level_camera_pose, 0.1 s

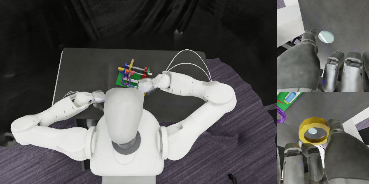R 30 1056 327, -20 97 11, 98 20 -1, 72, tips -49 -59 201, -46 -144 198, -17 -77 100, 3 -78 93, 23 -84 83. L -210 1179 272, 18 97 -15, 63 0 78, 71, tips -54 56 201, -53 140 201, -20 75 101, 1 77 96, 18 80 85. Camera 1240, 1 95 30, 100 -1 0
R508764332480597511598520499072t500500500i500500500m500500500r500500500l500500500 L448795318518597485563500578071t500500500i500500500m500500500r500500500l500500500

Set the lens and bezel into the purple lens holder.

R508764332480597511598520499028t500501500i500501500 L450796318519597485564500577074i500499500
